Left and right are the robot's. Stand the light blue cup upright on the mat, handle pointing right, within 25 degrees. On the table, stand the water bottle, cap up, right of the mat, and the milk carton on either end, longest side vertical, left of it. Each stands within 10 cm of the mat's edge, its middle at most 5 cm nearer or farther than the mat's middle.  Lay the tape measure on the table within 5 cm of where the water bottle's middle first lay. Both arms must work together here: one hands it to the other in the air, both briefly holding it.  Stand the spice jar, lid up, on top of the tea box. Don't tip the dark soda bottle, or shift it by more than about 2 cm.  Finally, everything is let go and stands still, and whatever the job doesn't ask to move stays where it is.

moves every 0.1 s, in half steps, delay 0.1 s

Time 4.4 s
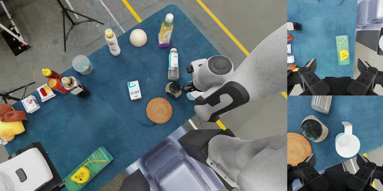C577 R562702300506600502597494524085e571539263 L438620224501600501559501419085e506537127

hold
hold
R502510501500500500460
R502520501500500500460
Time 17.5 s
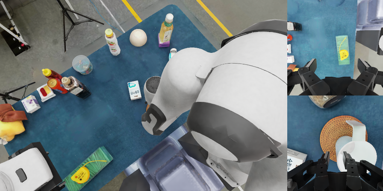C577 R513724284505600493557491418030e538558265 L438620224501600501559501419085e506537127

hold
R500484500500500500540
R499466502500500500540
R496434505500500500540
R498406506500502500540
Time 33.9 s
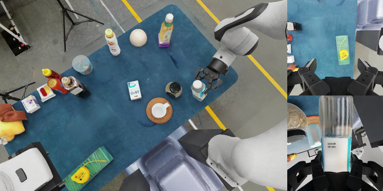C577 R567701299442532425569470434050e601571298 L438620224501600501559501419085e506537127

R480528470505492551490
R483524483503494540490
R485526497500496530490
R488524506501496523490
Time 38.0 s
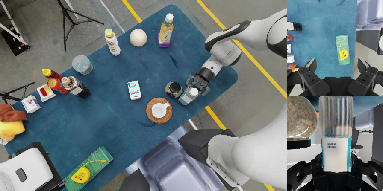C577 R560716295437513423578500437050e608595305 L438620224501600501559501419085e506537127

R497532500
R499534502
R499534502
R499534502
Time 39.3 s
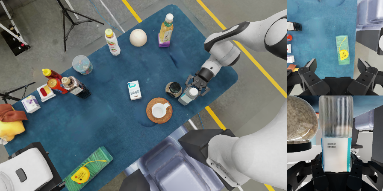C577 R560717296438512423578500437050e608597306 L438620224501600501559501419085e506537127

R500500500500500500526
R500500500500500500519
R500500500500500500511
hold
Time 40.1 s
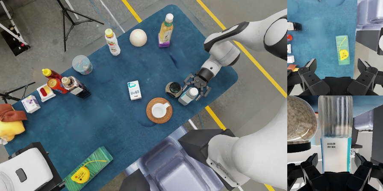C577 R560717295438512422578499437077e608597306 L438620224501600501559501419085e506537127

hold
hold
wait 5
R511498513502500501508 L505508514
R523496526502500501508 L510518527500498500500
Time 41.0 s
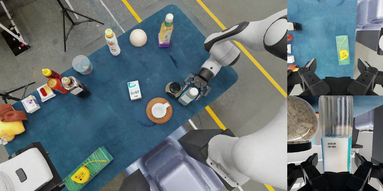C577 R560717296438512423578499437079e608597306 L438620224501600501559501419085e506537127

R539494548500500500505 L520534551498492499500
R553492563 L526548573496486499500
R548496557 L524546569497486498500
R536494549497500498500 L523550576496484499500
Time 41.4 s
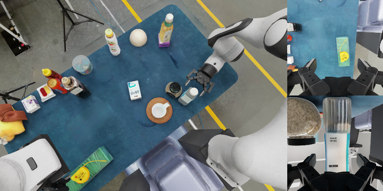C577 R564715302437512423577500437085e608597306 L440623229501600500561500421085e504536130

R526492539492500494500 L523550584497480498500
R521490535488500493500 L523550594495476496500
R516494526489500495500 L518538580497480498500
R504482528487502491500 L519540583495478496500
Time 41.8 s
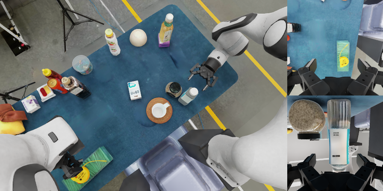C577 R568712309437512423577499436085e608598306 L444631237501600497567497426085e500532139

R492470529484502488500 L520544589495476496500
R484458533479504487500 L524550596494474498500
R482464529484504488500 L520542581497480498500
R468454526482504487500 L522546585497480498500
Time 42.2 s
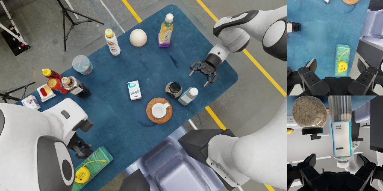C577 R567708313437509423576493436085e608598306 L448636246501600494574495433085e495530149

R456442523477504484500 L521548587497478498500
R446428523474504481500 L525552595496474499500
R455440517479504485500 L520544581496480499500
R453436513480502483500 L520548584496480499500
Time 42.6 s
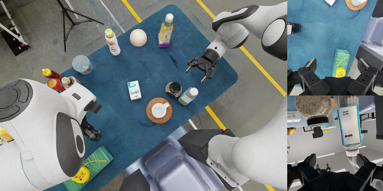C577 R561700317435504424575483436085e606596306 L452643255502600491580493441085e490529160

R448434507477504484500 L518550585494478501500
R440426504474504481500 L519556593493476502500
R452440497477504484500 L516548581496482502500
R451438496477504484500 L518552585494482501500
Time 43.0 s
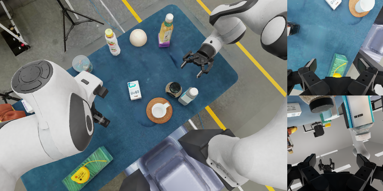C577 R553692320435500424573473437085e603593306 L456649264504599488586491450085e484530170

R446434496476504482500 L519556586494480501500
R439426495473504480500 L520560591495476504500
R451438492477502484500 L516550581495480504500
R448436490479502482500 L519554583495480504500
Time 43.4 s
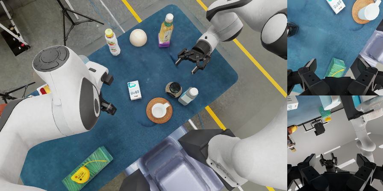C577 R545683321433496425570462439085e600588305 L459655272504599485590490458085e478533181

R445434490476502482500 L519558586495480504500
R438428490473502480500 L523562591495476504500
R451440489477502484500 L520552579496482502500
R449440488476502482500 L518556580495480504500
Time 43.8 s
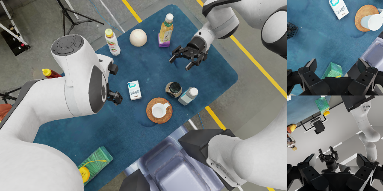C577 R536675322433492426567452444085e596584304 L463662281505598483594490467085e474537192

R447436488474502481500 L517560582492478504500
R439430488473502480500 L519564586492476504500
R452442487477500484500 L514554572492482504500
R455448487480500483500 L515560571492482504500
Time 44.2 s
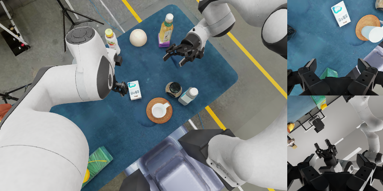C577 R527666322432488428564443449085e593580303 L467670290506598481597490477085e471544202

R459450488480500483500 L516562573491478506500
R458450489479502485500 L518568580490476507500
R469460488484500488500 L513554567491482506500
R478468486488500489500 L515560568491482506500
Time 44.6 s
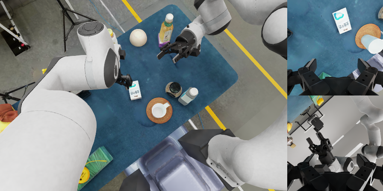C577 R520660323432486429562437454085e591576302 L470678298507597479599490486085e470552211

R482472487490500490500 L515564568490480507500
R484474488490502490500 L517572575490476507500
R488478489491502491500 L513560564491482506500
R494484488494500491500 L513566564491480506500
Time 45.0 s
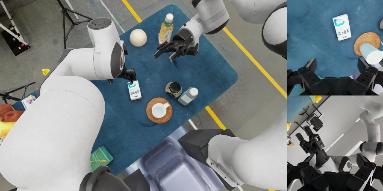C577 R517656322431485429561434456085e589575301 L474686305507597475600491496085e470561220

R498490489496500492500 L513572564490478507500
R501492488496500492500 L517578569491476509500
R503494490496502492500 L515564558492482507500
R503494490496502492500 L518572553492482507500
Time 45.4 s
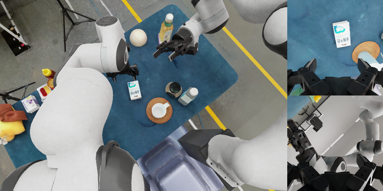C577 R516655322432485429561434456085e589574301 L476695312507596472600494506085e471572227

R501496491495502494500 L517576547492480507500
R501498496498502496500 L516578546492478507500
L514570542494480505500
R500502503 L512564534495484504500
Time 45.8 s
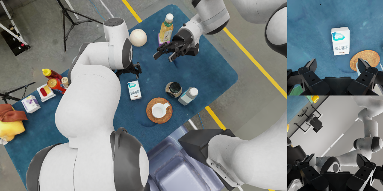C577 R516655320431485429559432458085e589572300 L479705316507595469599497514085e474583233

R500504503 L512554528496488502500
R500502503 L508544523496490502500
L507536520497490500500
L507530518499490502500
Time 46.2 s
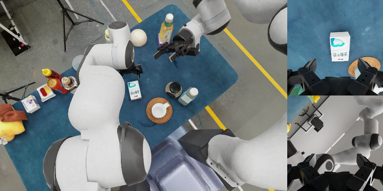C577 R516655321430485430558431457085e590572300 L481713318507594468598499518085e475591236

L507524515499492502500
L506520512499494502500
L505520511
L506520509
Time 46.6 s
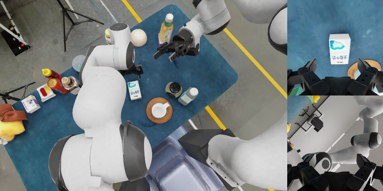C577 R516655321431485430559431457085e590572300 L481717318507594467598500519085e475595236

L504518508500494500500
L505514511500494500500
L503510512
L502508514
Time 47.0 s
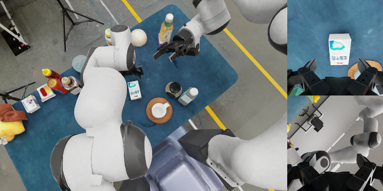C577 R516655321431485430559431457085e590572300 L481718317507594466598500520085e476596237

L502506514
L502506514
L503504512
L502504507
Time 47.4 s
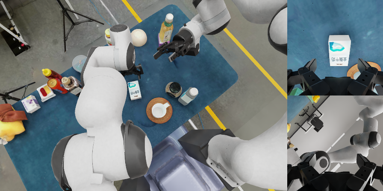C577 R516655321431485430559431457085e590572300 L481719318507594467598500521085e476597237

L503502502
hold
hold
hold
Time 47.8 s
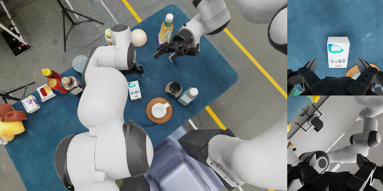C577 R516654321431485430559431457085e590572300 L482720319508594467598500522085e476598237

hold
hold
hold
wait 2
L501510498
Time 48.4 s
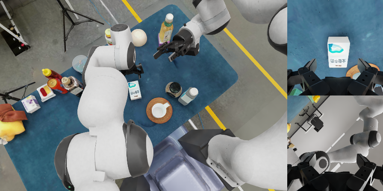C577 R516655321431485430559431457085e590572300 L482719319507594467598500522085e476599237

L506520499
L510542497
L514560498
L514576495
L512582494
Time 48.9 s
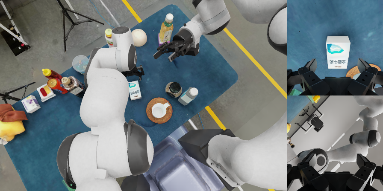C577 R516655321431485430559431457085e590572300 L483724317508593465598500522085e477601238

L510576497
L506564499
L503552502507500500500
L502540507507500500500
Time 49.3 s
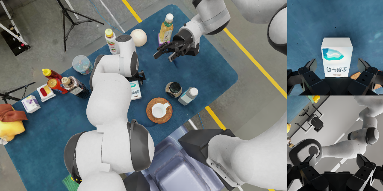C577 R516655321431485430559431457085e590572300 L484734314508593464598500522085e478607238

L501532508507500500500
L503526510507500500500
L502522507506500502500
L502518501506500502500
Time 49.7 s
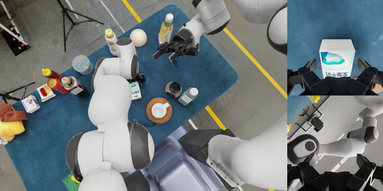C577 R516655321431485429559431457085e590572300 L485738313508593464598500522085e478609238

L501518498506500502500
L501518496507500500500
L501514496
L501510496
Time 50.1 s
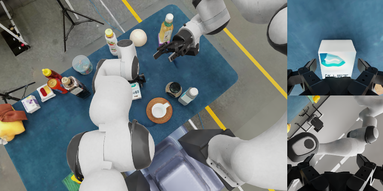C577 R516655321431485429559431457085e590572300 L485739312507593465598500522085e478610238

L501506498
hold
hold
hold
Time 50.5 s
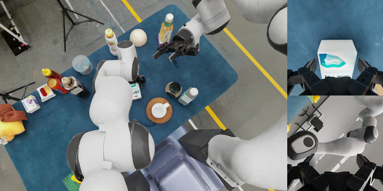C577 R516655321431485429559431457085e590572300 L485740312507594465598500522085e478610238

hold
L498498496
L498494496500500500460
L498492499500500500460
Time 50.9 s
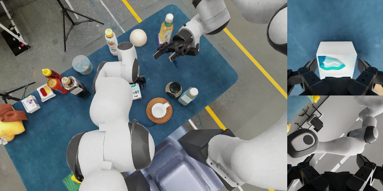C577 R516655321431485429559431457085e590572300 L485741312507594467598500522083e478609238

L498492499500500500460
L500496500500500500460
L500500500498500499460
L500502500498500499460
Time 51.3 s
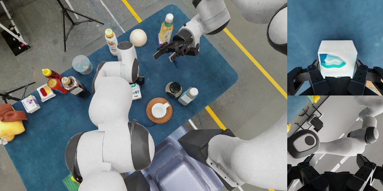C577 R516655321431485429559431457085e590572300 L485740312507594467598500521061e478608238

L500502500498500499460
L500502500498500499460
hold
hold
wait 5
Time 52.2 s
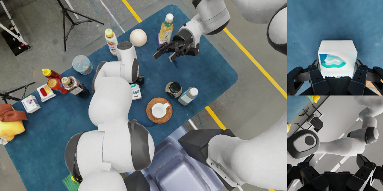C577 R516655321431485429559432457085e590572300 L485740312507594467598500522061e478608238

L503500502
L502500504
L502502504
L503484502
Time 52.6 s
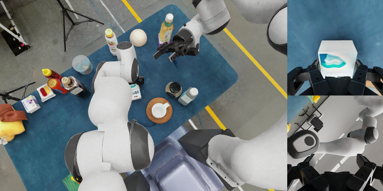C577 R516655321431485429559432457085e590572300 L484740312507594466598500522061e477608238

L503468502
L504442498502508494490
L502416494502512487490
L500400483504522478490
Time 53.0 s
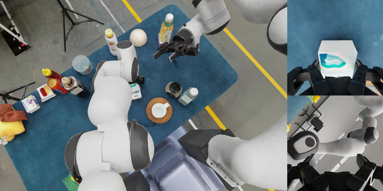C577 R516655321431485429559432457085e590572300 L485738313509594467598498521061e477607238

L500396470505530469490
L499400457506534465490
L502406450505538462490
L505412442508538461490
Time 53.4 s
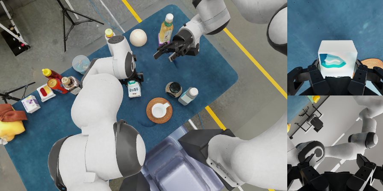C577 R516655321431485429559432457085e590572300 L485727313519593468598483507061e471598236

L508414441510538463490
L510416438513538462490
L512418437514538463490
L511420434515538462490
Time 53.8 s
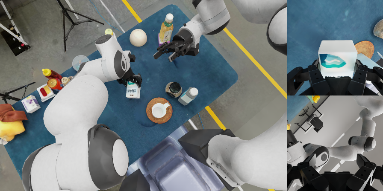C577 R516655321431485429559432457085e590572300 L486717309532590469592463488061e463589232

L511422431517536463490
L509424427519536464490
L508428424519534464490
L510432421520534465490
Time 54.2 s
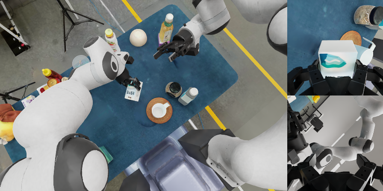C577 R516655321431485429559432457085e590572300 L486707304544585471579448468061e455582227

L513434418522534466490
L514440413525534466490
L514446409525532466490
L512456405526530467490
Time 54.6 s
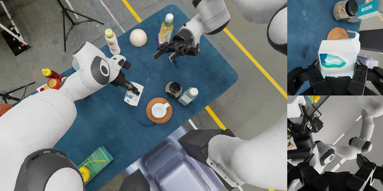C577 R516655321431485429559432457085e590572300 L487699297556578472561439450061e447576220

L513464401528530468490
L514476399531528468490
L516488400532526469490
L516504403534524470490
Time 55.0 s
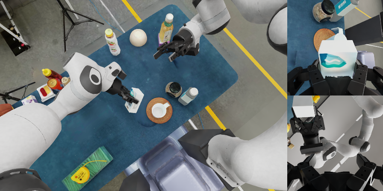C577 R516655321431485429559432457085e590572300 L488694287566570474540437433061e439572213

L518516407534522470490
L520528411535522469490
L523536418536520467490
L526546427539518467490
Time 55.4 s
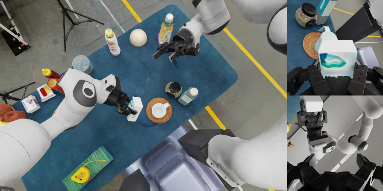C577 R516655321431485429559432457085e590572300 L488695276574562475520445419061e432572206

L528552434539516467490
L528558441539516467490
L528562444540514465490
L527566450542514466490
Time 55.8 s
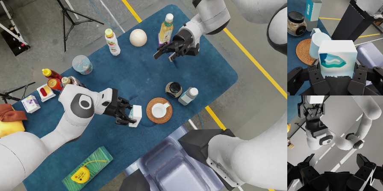C577 R516655321431485429559432457085e590572300 L489701268582553479503459409061e424580201

L525568452542514469490
L523572455544512470490
L521572461543512472490
L520558473531508478490
